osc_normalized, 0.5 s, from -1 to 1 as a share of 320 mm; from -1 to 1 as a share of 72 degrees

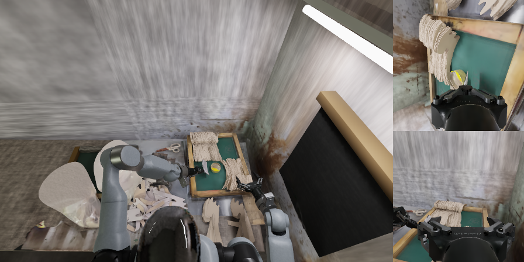R 425 -346 272, 93 25 -27, 26 -97 0, 102. L 522 -128 116, 36 -66 -66, -16 65 -74, 2. Camera -69 -49 1231, 65 -3 -76, -2 -100 2

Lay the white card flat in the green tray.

[0.000, 0.000, 0.000, 0.000, 0.000, 0.000, -1.00, -0.172, -0.057, -0.027, -0.025, 0.016, -0.157, 1.00]
